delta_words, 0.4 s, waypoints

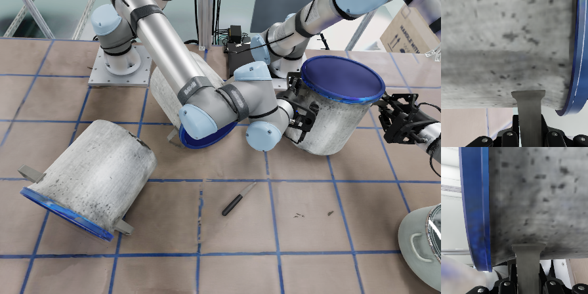R 277 564 545, 50 32 81, -5 94 -34, 22. L 544 561 507, -21 32 92, 6 -94 34, 22. Camera 795, 5 87 49, 100 -6 0

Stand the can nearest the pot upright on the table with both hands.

R left 3 down 11 near 15 tipaway 0 close 22 L left 3 down 12 near 15 close 22
